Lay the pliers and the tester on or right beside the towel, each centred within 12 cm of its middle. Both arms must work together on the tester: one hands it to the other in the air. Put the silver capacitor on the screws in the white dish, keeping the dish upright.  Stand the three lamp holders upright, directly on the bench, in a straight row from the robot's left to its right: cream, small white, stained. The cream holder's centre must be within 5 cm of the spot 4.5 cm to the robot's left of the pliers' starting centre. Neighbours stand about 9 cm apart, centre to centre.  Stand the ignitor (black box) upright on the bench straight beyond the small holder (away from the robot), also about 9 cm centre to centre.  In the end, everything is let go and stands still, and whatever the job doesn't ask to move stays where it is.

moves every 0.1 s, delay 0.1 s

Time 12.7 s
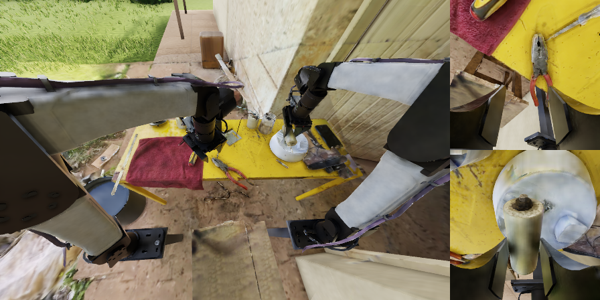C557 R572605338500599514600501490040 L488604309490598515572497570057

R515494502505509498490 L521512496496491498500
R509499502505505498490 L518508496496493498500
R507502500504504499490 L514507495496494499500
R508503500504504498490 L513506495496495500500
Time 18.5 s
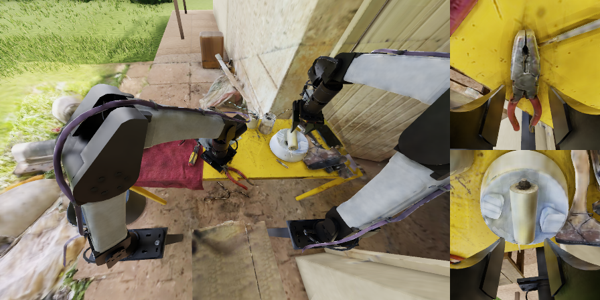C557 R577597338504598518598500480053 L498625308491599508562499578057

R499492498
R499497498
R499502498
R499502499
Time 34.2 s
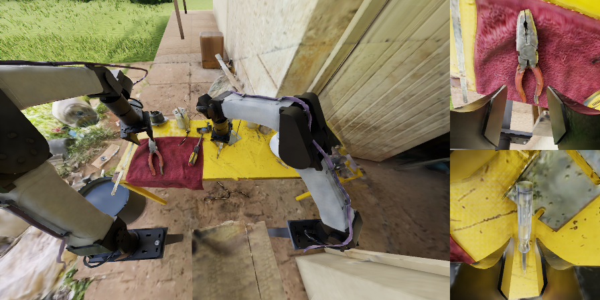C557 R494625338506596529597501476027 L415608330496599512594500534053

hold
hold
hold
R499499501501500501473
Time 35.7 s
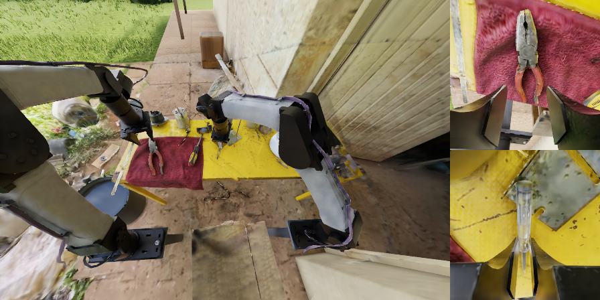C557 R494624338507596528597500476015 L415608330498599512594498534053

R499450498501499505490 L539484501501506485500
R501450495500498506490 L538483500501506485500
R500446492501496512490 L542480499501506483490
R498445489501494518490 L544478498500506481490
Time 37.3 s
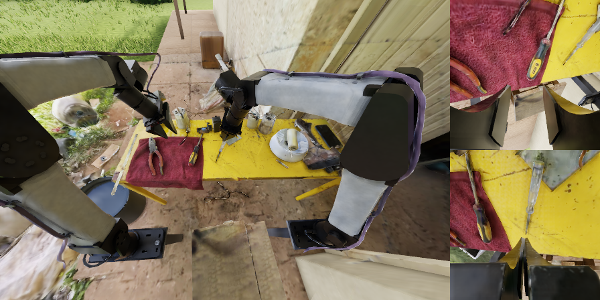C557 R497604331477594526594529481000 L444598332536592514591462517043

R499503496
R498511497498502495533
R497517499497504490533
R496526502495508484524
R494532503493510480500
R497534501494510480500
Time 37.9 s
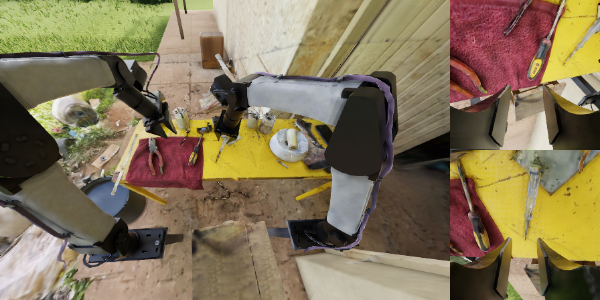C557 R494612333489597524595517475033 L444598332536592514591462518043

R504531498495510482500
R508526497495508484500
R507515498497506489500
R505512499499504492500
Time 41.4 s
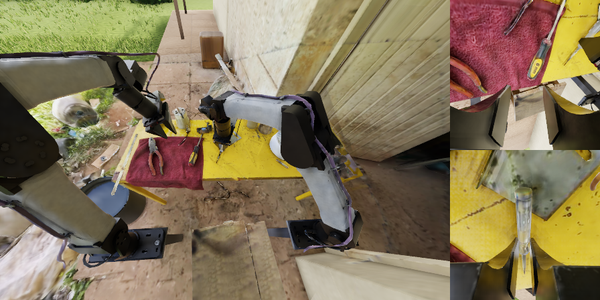C557 R496625333507598520594500466014 L444598332536592514591462518043

R499502499
R499502499
R499501499
hold
R499501499
R499501500
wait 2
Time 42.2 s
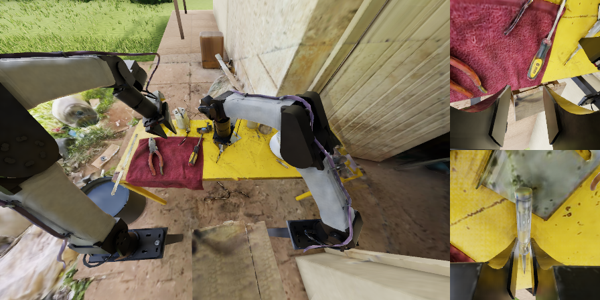C557 R496626333507598519594500466014 L444598332536592514591462518043

hold
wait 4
R499490499 L505498500500501498500
R499478500 L510496500500501496500
R499464498500499504490 L515494500500502494500
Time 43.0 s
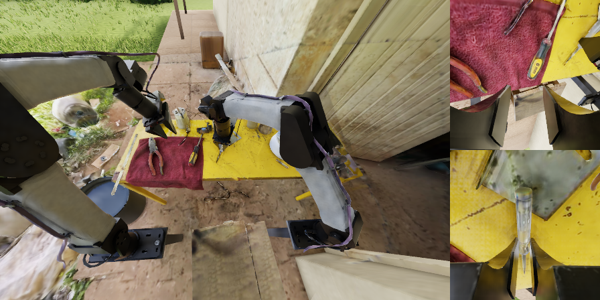C557 R495625334507598519594499466014 L444598332536592514591462518043

R499449496501497507490 L520492501500503492500
R501444494501497508490 L520491501501503491500
R499435493503494515490 L527488502501504488500
R498426492505491521490 L534485502501505486500
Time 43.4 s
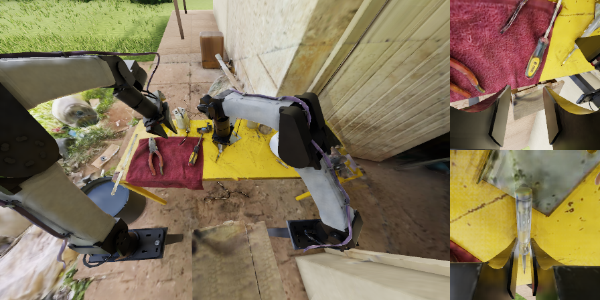C557 R495623332505599516594501466014 L445597332539591513589459517043

R497425491506489527490 L540482502501506484500
R493430496508488531490 L543481502501506483500
R492440499508488532490 L543481501500505482500
R490447500509488532490 L543481501500505481500
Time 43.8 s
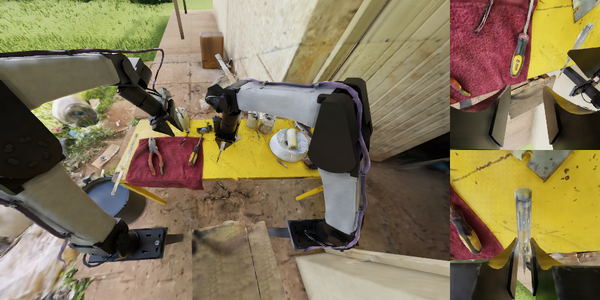C557 R496611325482597514594521473014 L455593332551585511585448511043

R488449499510487533490 L543480502500505481500
R486447498511486534490 L543479504501505481500
R486444499512486536490 L543478505502505480500
R485442500513487537490 L543478505502505480500
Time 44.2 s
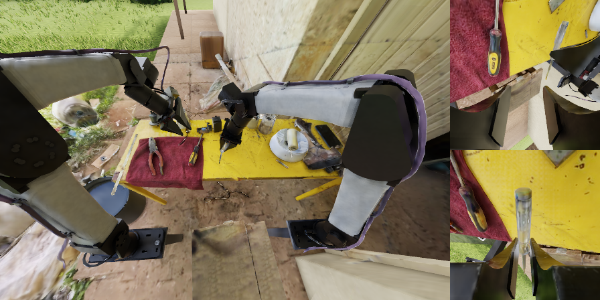C557 R496608321459590511588543480014 L464590330562578507578438510043

R487446503513489529490 L534482506502504484500
R487447503513490528490 L532482507503504485500
R488447502514490527490 L531482508503504485500
R492449499513490526490 L531482507503504485500
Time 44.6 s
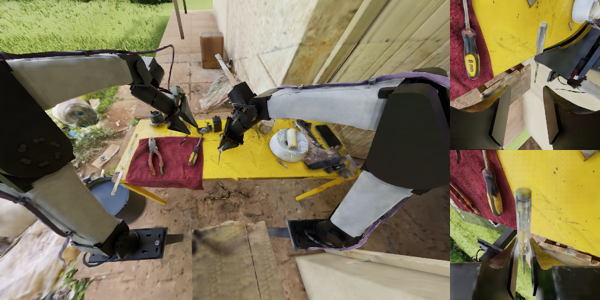C557 R493606320444582510581557485014 L470588330568573506572432509043

R494450503513492522490 L526485507503503487500
R493450504513493520490 L524486506503503488500
R495452503513493519490 L523486506503503489500
R497453501513493519490 L523486505503504489500
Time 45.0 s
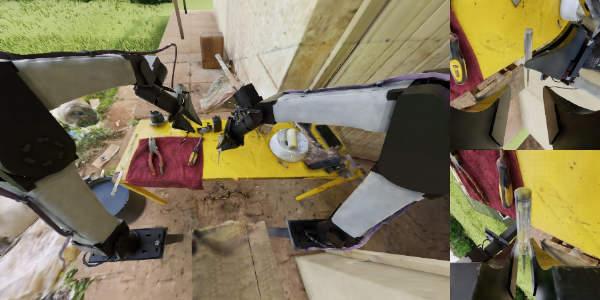C557 R492603319435575508574566488014 L474586331573569505568427508043

R498454502513494518490 L523486505503504489500
R497453502513494518490 L523486506504503489500
R497453502513494518490 L522486506504503489500
R498454502513495517490 L520487505503503490500
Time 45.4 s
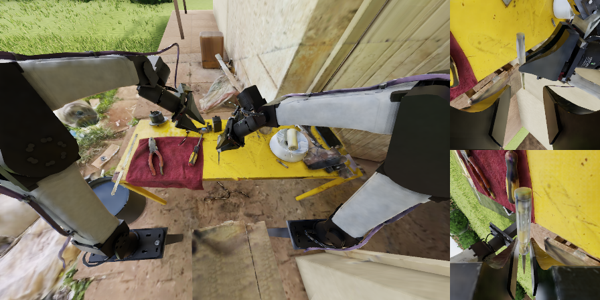C557 R492602318429570507569572490014 L477585331575566504565425506043

R499455504512496515490 L517489504503503491500
R499456505512496513490 L515490504503503492500
R499457505512497511490 L514491504503503493500
R500458505512497511490 L513491503502503493500
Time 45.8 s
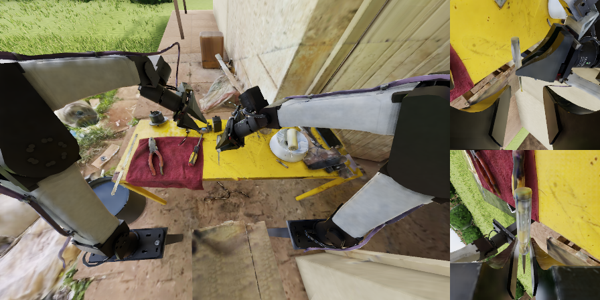C557 R491601318426567506566574491014 L478584331576564504564423506043

R500459505512497510490 L513491503502503493500
R500462504511497509490 L511492503502502494500
R500471502509498507490 L507493503502501496500
R500482500506499504490 L504495502502500498500
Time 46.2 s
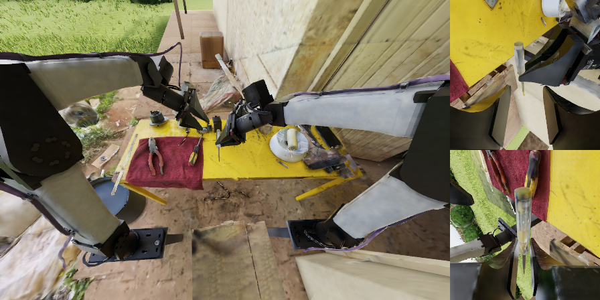C557 R491593319421560510561580498014 L481583332580560503560420504043

R500493499503499502490 L501497502
hold
R501503500
R501502500
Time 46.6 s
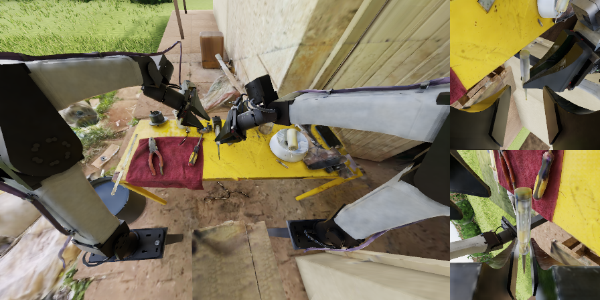C557 R491590319420558511559581502014 L481582332580559504559420503043

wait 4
L509508499
L517515498
L521520498
L518523497
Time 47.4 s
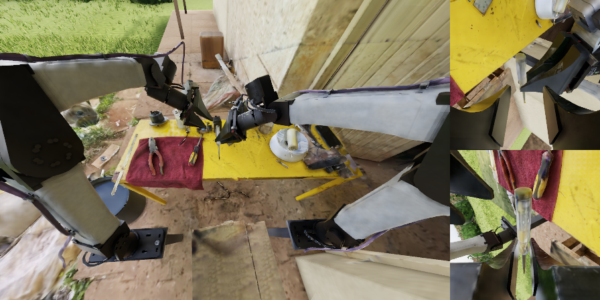C557 R491590319420558511559581502014 L486583331581558503558419501043

L513521501
L509521502499498502500
L507521502499498503500
L505523501498498503500
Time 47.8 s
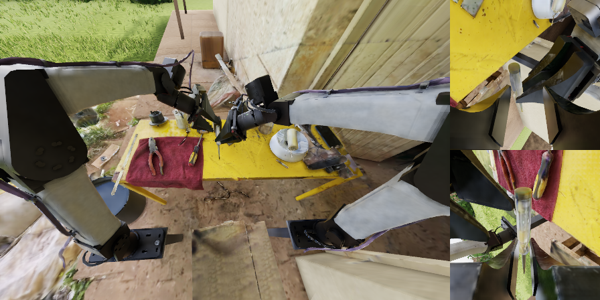C557 R491590319420558511559581502014 L491585331582557503557418500043

L504525501498498504500
L504525501497497504500
L504525500498497504500
L504524500498498504500
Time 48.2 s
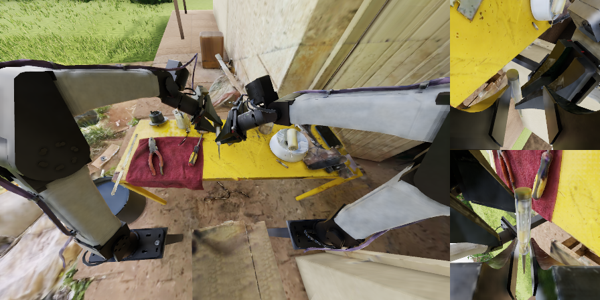C557 R492591319420559511559581501014 L493587332582556504556417501043

R498499499 L502522499498498504500
R498499499 L500519500498499504500
R498499500 L499518500498499504500
L498517500498499503500
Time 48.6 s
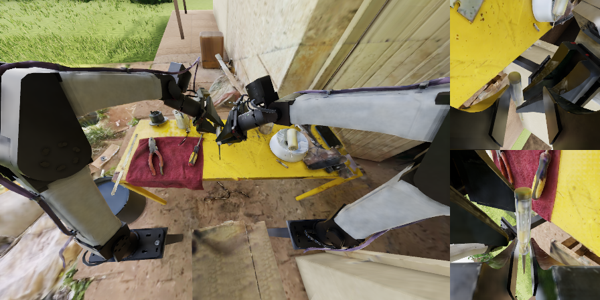C557 R492591319420559511559581501014 L494588331582557504557418501043

L498516500498499503500
L498515500499498503500
L497514500499498503500
L498511500499499503500
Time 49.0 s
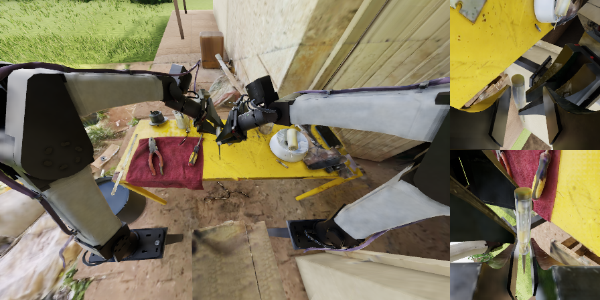C557 R492591319420559511559581501014 L494591331581558504558419502043

L499506501
L499502500
hold
hold
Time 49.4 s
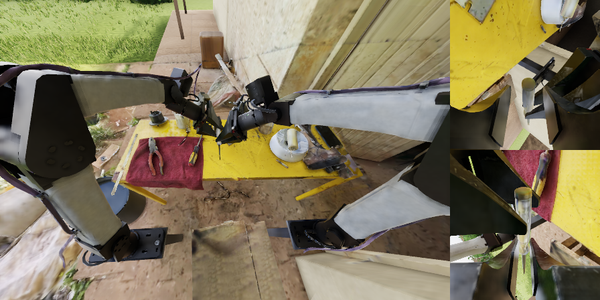C557 R492591319420559511559581501014 L494593331580560504560420503043

hold
L500498500
hold
hold
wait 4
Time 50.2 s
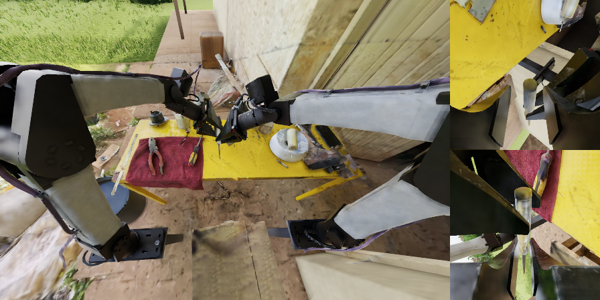C557 R492590319420559511559581501014 L494593331580560504560420503043

L500498499500500500460
L500498499500500500460
L500499499500500500477
L499500500500500501486
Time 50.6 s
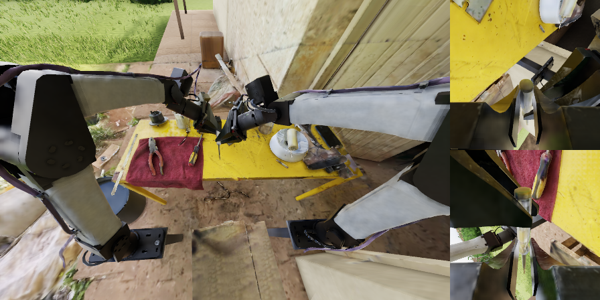C557 R491591319420559511559581501015 L494592331581559503559419503016

L499500500501500501486
L499500500501500501486
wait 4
R500500500500500500531
R500500500500500500531
R500500500500500500525
L501497499
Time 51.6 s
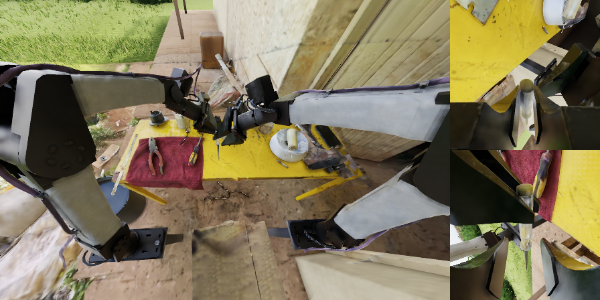C557 R491591319420559511559581501044 L493594332579561505561421502015

L502496498498500498490
L502496498498500498490
L502496499498500498490
L502496499
L502496499
R507495499 L502496499
R515490498 L502496499
R526482495 L494499499498499501490
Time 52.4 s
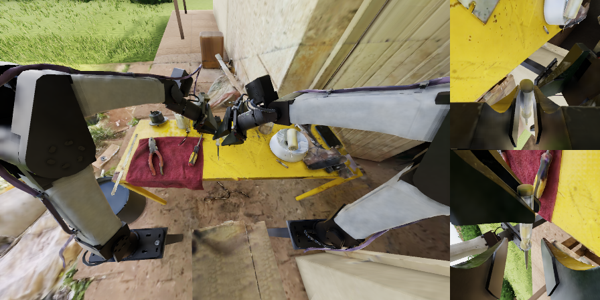C557 R492591319420559511559581501044 L493593331579561504561421503015

R536473493 L487501499498498505490
R531473490 L486502500499498505490
R526482496504495497500 L477504501499496510490
R521494503507491494500 L466507504500494515490
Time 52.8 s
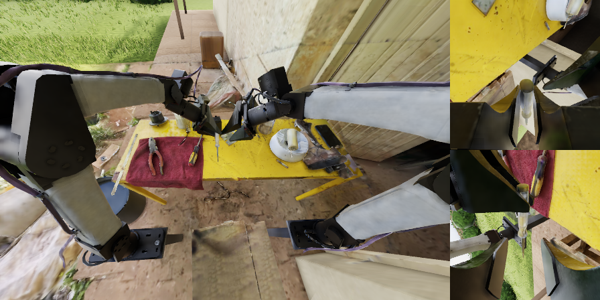C557 R501584321420559514559580503044 L491594329577564501563423508015

R525501514511488491538 L456510506500493520490
R529508522513486489538 L450511505501493522490
R532517524513485486523 L448511503501493524490
R532520522513484485500 L447512500500493525490
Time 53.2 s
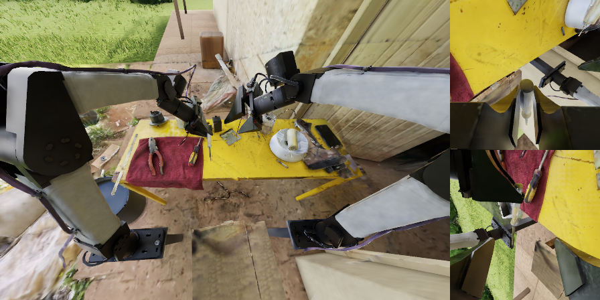C557 R506582331423561516563575521082 L481598330567574504573433515015

R533519521514483485500 L447512499499494526490
R534518522515483484500 L446512500499494526490
R535519523515484484500 L445512499499494526490
R536520524515484483500 L443512498498494526490
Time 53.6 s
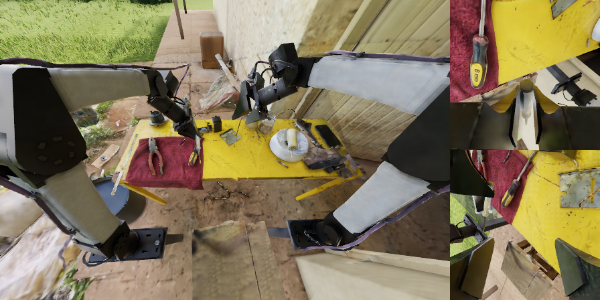C557 R514583341427566517566562543082 L469601330551586505583449522015

R536520524515484483500 L443512498498494527490
R536520525515485483500 L442511498497494527490
R536520524515485483500 L442512498497494527490
R536520525514485483500 L441514497496494527490
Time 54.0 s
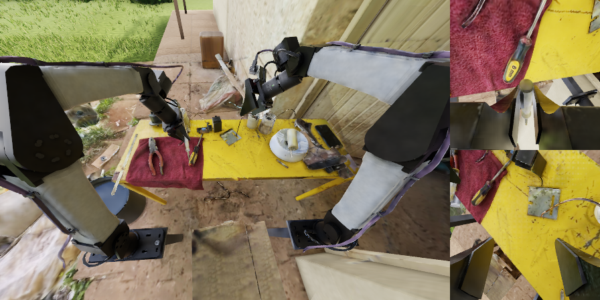C557 R522585352433571521565543563082 L456605330532594505590468530015

R535520526514485483500 L443521496496495527490
R536519526514485483500 L445527495495495526490
R535519523513486483500 L452535494495496523490
R532518520512487484500 L458541492493496520490
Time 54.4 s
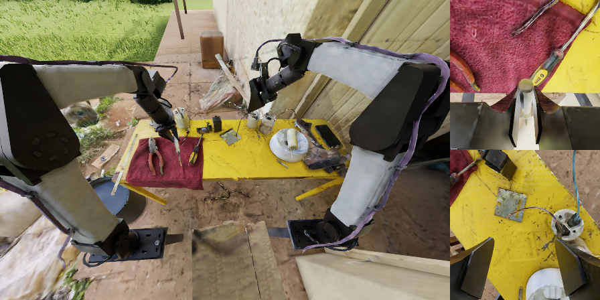C557 R530587363438574527560522577082 L445608331515599506592484535015

R528517516509489486500 L465543493494497517490
R521521510506491488500 L472541497495498513490
R516524506503493490500 L477536498497498511490
R513526503501495492500 L480532499498499509490
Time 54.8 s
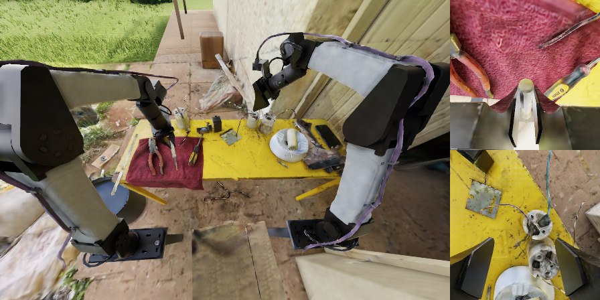C557 R535589369442576530553507584082 L440615329508600502593492537015

R511526503500497493500 L482528498498499508490
R511525504500498494500 L482527497497499508490
R511525504499499495500 L482526497497499508490
R511527503499499495500 L482527496496499508490
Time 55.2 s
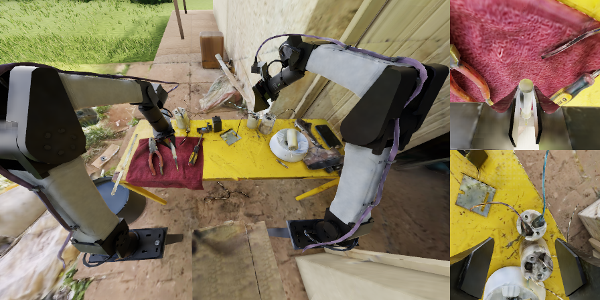C557 R536591371443576531550503586082 L440618330507600503593492537015

R511528503498499495500 L482527495496499508490
R510527501498499495500 L482525494496499508490
R509525499497499495500 L482522494496499508490
R509522498497500496500 L483520494496499508490
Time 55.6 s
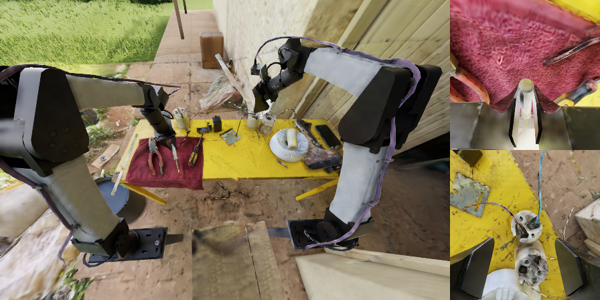C557 R536594372444577531549501587082 L440621330507600503593492537015

R509521497497500496500 L483519494496499508490
R509520497497501496500 L483519493496499507490
R509520496496501496500 L483518493496499507490
R508517496496501497500 L485515494496499507490
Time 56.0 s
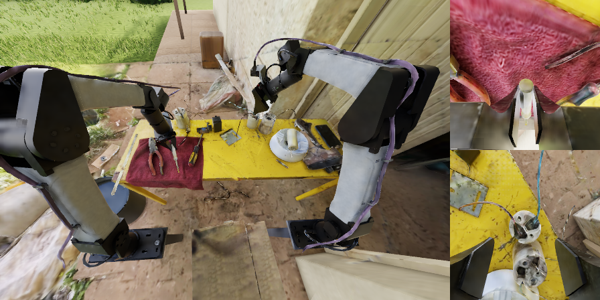C557 R537596372445578530549501587082 L438624329504600501593496538015

R505511498498500498500 L489509497498500505490
R503506498 L494503500500500503490
R501502498 L495501500
L496501500
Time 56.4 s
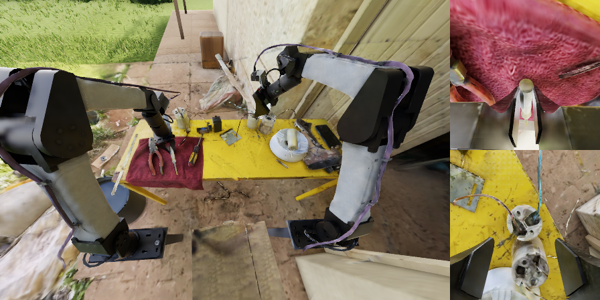C557 R539599372446579529549501587082 L437625329502600500592498538015

L497501500
L497501500
L497501500
L498501500
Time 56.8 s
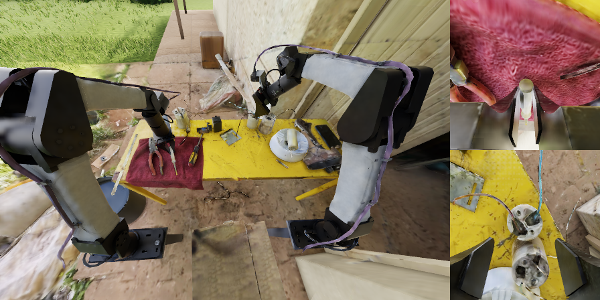C557 R539599372446579529549501587082 L436625329501600500592499538015

L498501499
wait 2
R499498500 L499501499
R499498500 L499501498
R499498500 L498500498
L498501498
R496507501 L499501498499500501524
R494515502 L499501498499500501524
R490526503 L499500499500500501520
R488532505 L501500499
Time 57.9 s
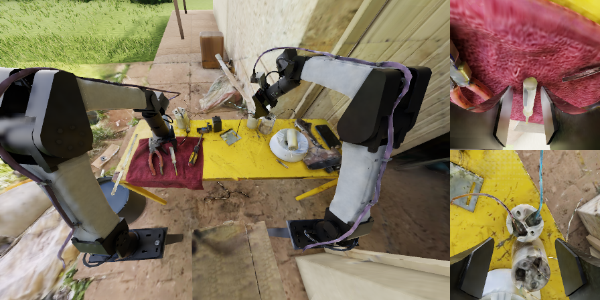C557 R539602371447579529549501587082 L435625329500600501592500538038

R486536507 L501487499
R483536507 L501476499
R485527506 L501474499
R489515505 L502467499
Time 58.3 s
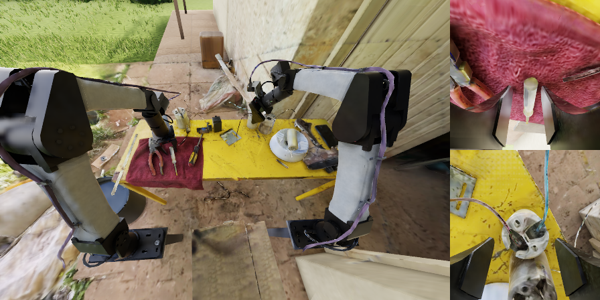C557 R536613372446580528548502588082 L435625328498600500592502538038

R493506504 L504462500
R495504503 L507459502501501496500
R496504501 L508459501502501496500
R496505500 L508460501502501496500
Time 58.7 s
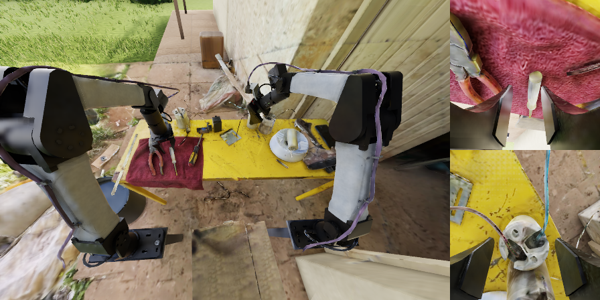C557 R535613374446579530548500588082 L434621329497600498592504538038

R496505499 L508462499502501496500
R496505499 L508463500503501496500
R497505499 L508463500503501496500
R498504499 L508463501503501496500
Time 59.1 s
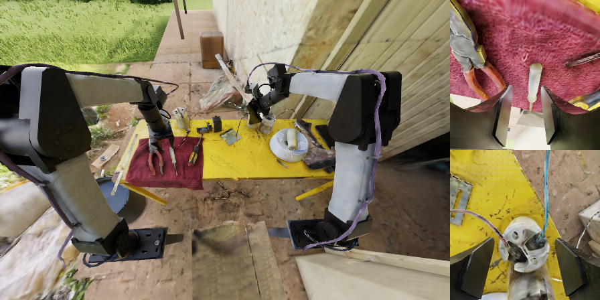C557 R534614374446579530549501587082 L434618328496600497592505538038

R500502499 L508465502503501495500
L508468501503501495500
L508471499503501495500
L509472500503501495500
